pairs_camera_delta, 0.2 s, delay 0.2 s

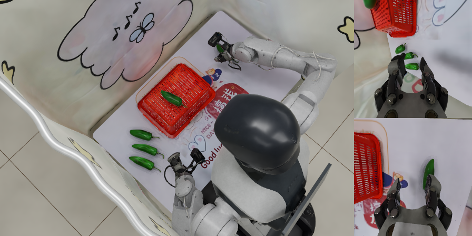R 218 -322 1665, -41 -8 91, 62 -75 22, 68. L -3 186 1479, -20 -46 87, 55 68 49, 34. Camera 1608, 0 -26 -97

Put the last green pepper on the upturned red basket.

R: position x=+42 y=-33 z=+32 rotation rx=-0.1 ry=+1.0 rz=+1.2 grip=+1 | L: position x=+0 y=+0 z=+0 rotation rx=+0.1 ry=+0.0 rz=+0.0 grip=+1
